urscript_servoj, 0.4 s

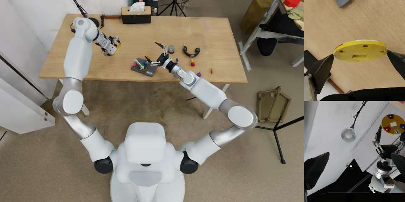R joints -92 -50 64 103 -82 -29 0, 601 -11 176, 61 77 20, -60 61 -52, 99. L joints 96 68 -66 -48 -55 -33 76, 653 206 121, 46 -26 -85, -57 64 -51, 86. Camera -131 -18 877, 48 -1 -88, 0 -100 1
servoj([-1.6077, -0.8721, 1.1224, 1.7986, -1.4350, -0.5144, -0.0057]) # right
rq_move(1) # right
servoj([1.6696, 1.1870, -1.1571, -0.8292, -0.9534, -0.5764, 1.3308]) # left
rq_move(34) # left

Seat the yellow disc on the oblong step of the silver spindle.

servoj([-1.6279, -0.8972, 1.1589, 1.6950, -1.7381, -0.5052, -0.0352]) # right
rq_move(0) # right
servoj([1.7354, 1.2032, -1.2466, -0.6850, -1.1736, -0.3999, 1.4389]) # left
rq_move(63) # left
